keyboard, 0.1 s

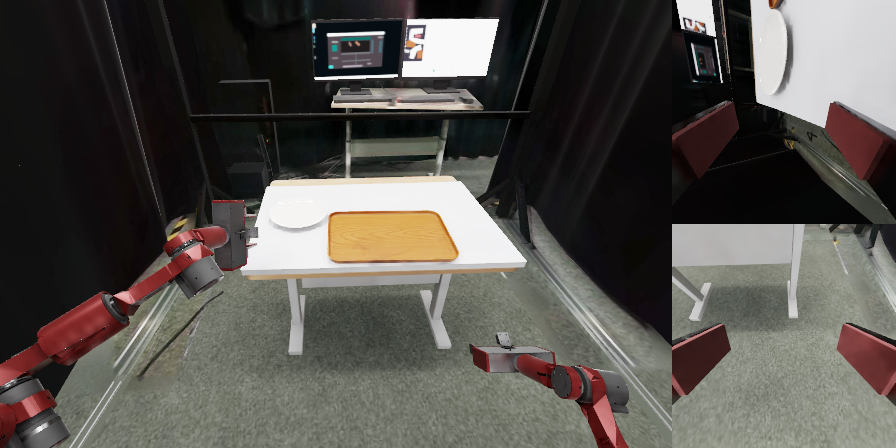R 413 779 539, -2 69 72, 100 1 2, 92. L -237 491 708, 17 49 85, 2 86 -50, 72. Base. Camera 588, -1 56 83, 100 1 0

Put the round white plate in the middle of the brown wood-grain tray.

L> d3 f4 w11 e1 j2 x1
